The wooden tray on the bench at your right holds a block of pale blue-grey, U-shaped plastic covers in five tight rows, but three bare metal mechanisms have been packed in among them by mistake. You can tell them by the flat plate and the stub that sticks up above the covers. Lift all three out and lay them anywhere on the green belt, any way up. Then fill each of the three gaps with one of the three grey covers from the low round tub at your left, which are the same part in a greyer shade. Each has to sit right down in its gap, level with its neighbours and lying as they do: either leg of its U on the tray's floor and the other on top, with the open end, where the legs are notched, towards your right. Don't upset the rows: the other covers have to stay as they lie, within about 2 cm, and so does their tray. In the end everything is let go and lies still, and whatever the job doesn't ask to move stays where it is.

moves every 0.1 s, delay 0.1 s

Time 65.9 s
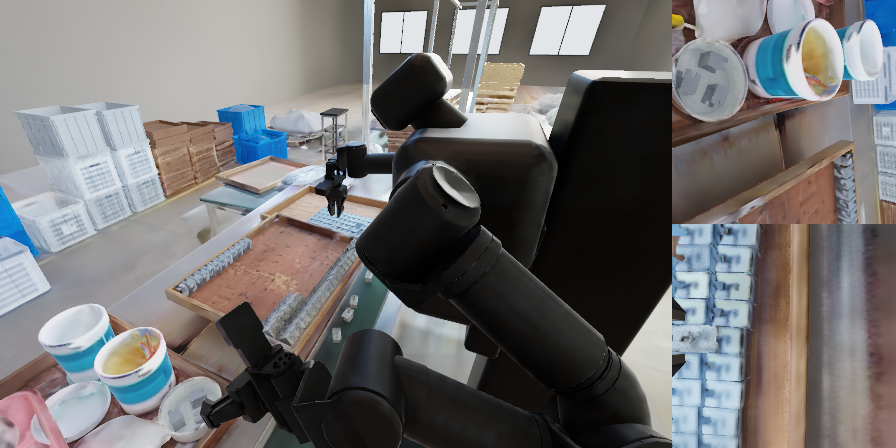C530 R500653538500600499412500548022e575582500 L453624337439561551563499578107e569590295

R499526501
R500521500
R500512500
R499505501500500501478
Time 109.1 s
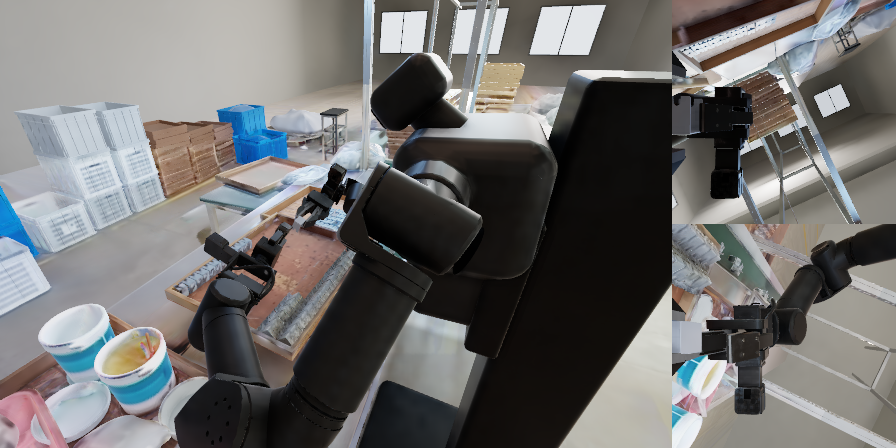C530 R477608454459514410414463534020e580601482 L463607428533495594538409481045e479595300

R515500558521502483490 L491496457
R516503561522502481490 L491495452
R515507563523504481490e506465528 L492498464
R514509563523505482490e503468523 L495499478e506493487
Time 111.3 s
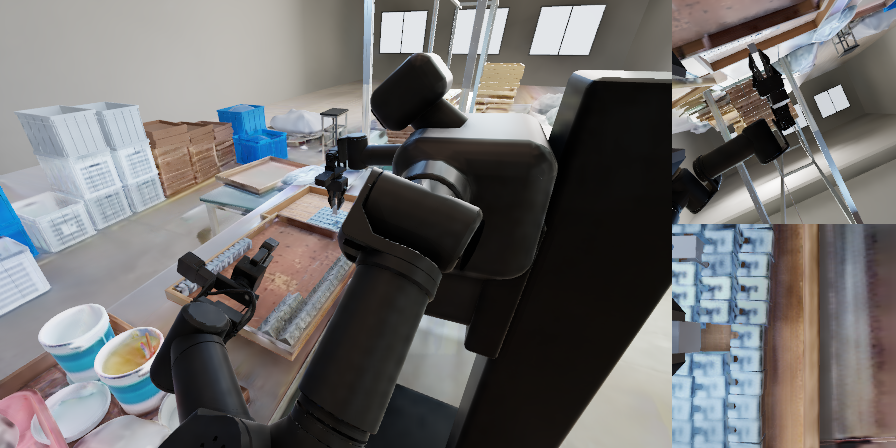C530 R500644541500600499413500550021e576577503 L459605410533495594538409482045e481588288

R499517499501501499490
R499524498
R500523497500502499490
R501517499
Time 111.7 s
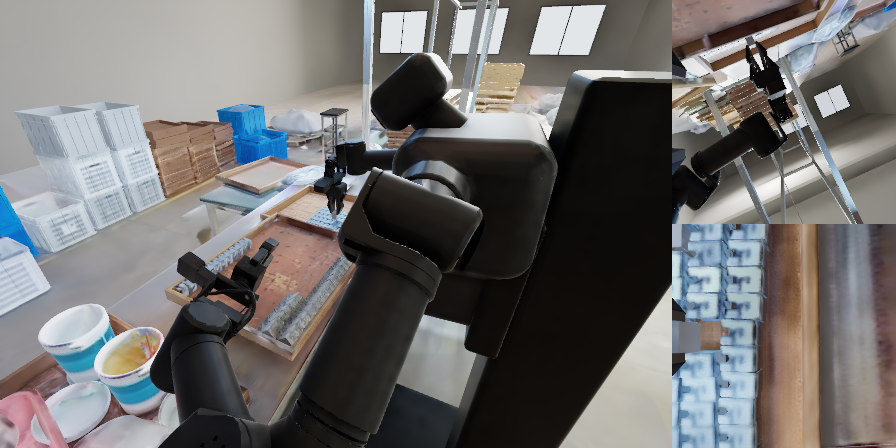C530 R499652540500600500414500551021e574579502 L459605410533495594538409482045e481588288

R500513499
R500510499
R500509500
R501509501
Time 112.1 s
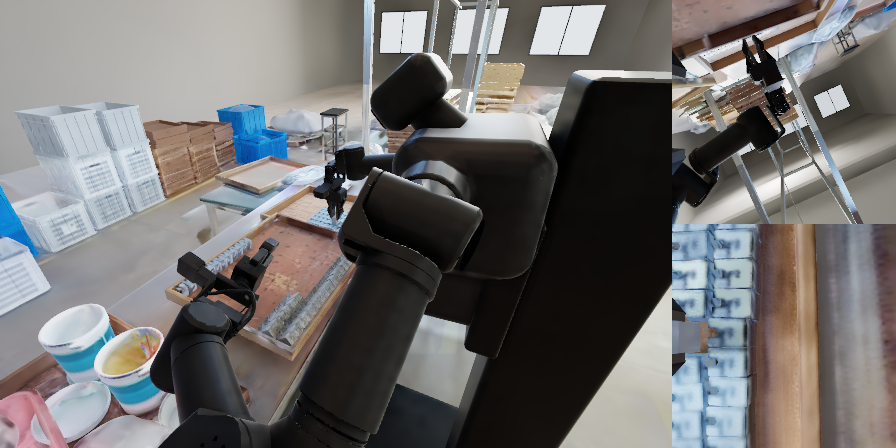C530 R499656540501600500414500552021e573581501 L459605410533495594538409482045e481588288

R501512500
R500514500
R500512500
R500508500
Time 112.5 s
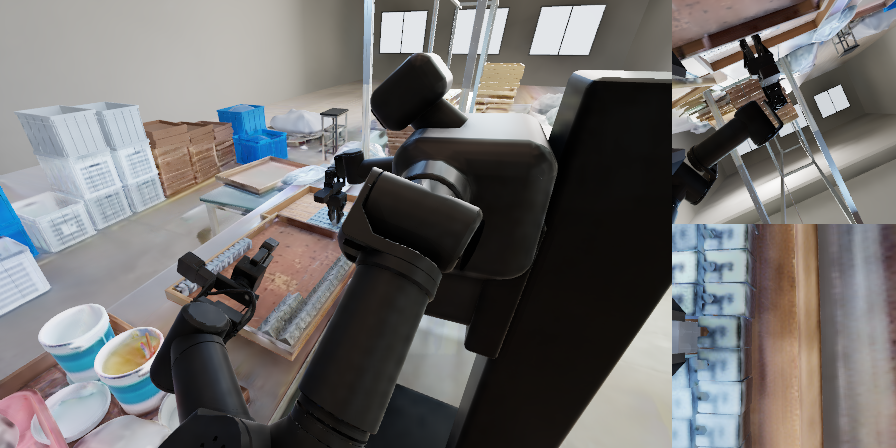C530 R499661540501600500414501552021e572583500 L459605410533495594538409482045e481588288

R500505500501500500514
R500503500501500500514
R501502500500500500512
hold
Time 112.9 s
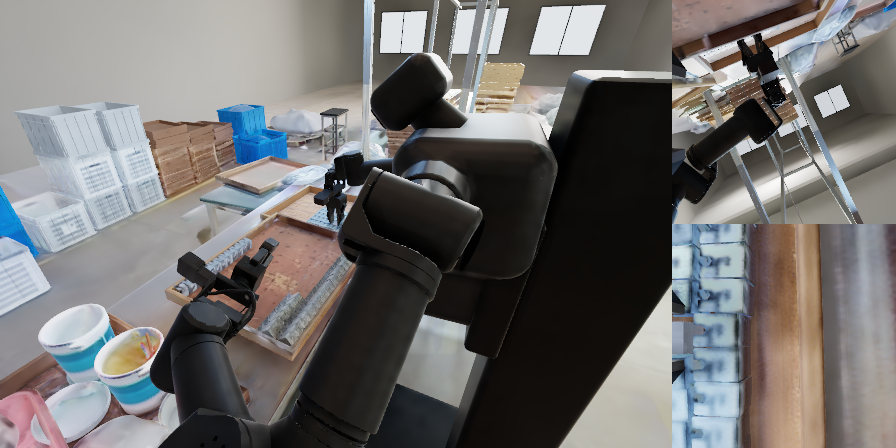C530 R499662540500600501414500552033e571583500 L459605410533495594538409482045e481588288

hold
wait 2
R501493499
R500486499
R499464500
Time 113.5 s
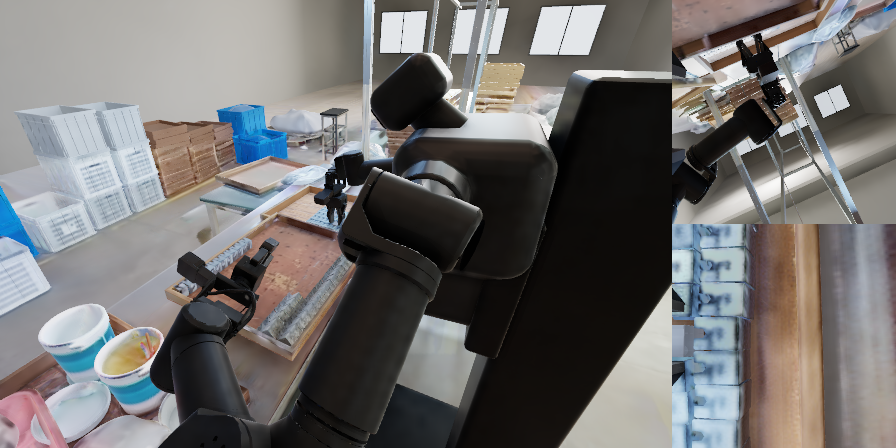C530 R500660540501600501415500552033e573581501 L459605410533495594538409482045e481588288

R499448500
R498440502
R498441500
R497454501
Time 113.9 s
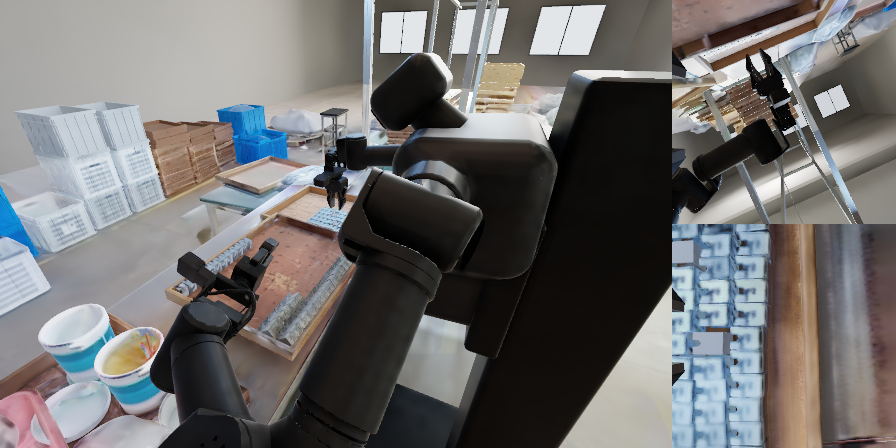C530 R500638540501600500415501552033e577575504 L459605410533495594538409482045e481588288

R497468501
R498485499
R498493500
R499498499
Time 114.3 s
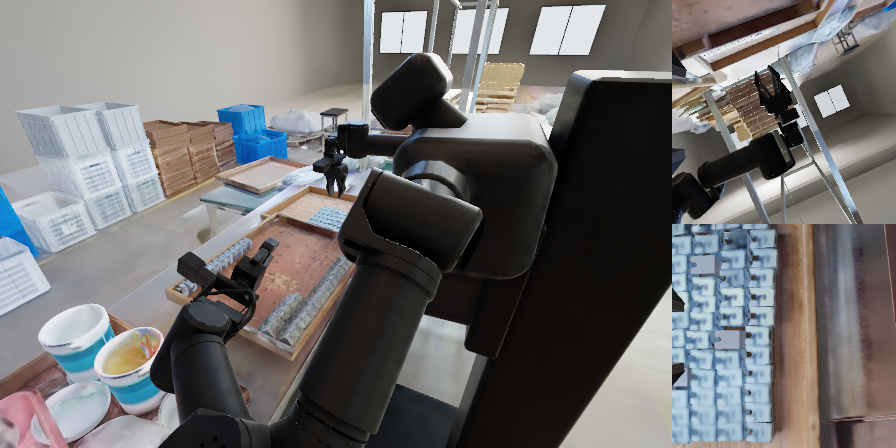C530 R500631540501600501415500552033e578571505 L459605410533495594538409482045e481588288

R499498499e500494502
R499498500e500494502
R500498501
hold
